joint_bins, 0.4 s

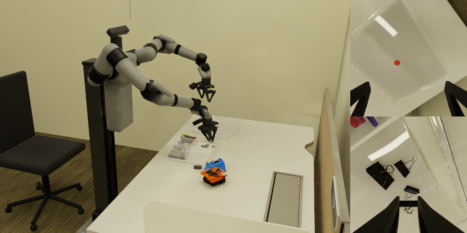R joints -49 -4 -73 -60 -43 2 -61, 476 138 48, 18 9 -98, 48 86 17, 22. L joints -18 97 -19 -110 -16 -41 -64, 362 413 196, 0 0 -100, -71 70 0, 89. Camera 943 -1638 850, -34 88 -34, 93 36 0

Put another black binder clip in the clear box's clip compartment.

133 124 128 136 124 126 132 43 128 128 128 128 128 128 128 253
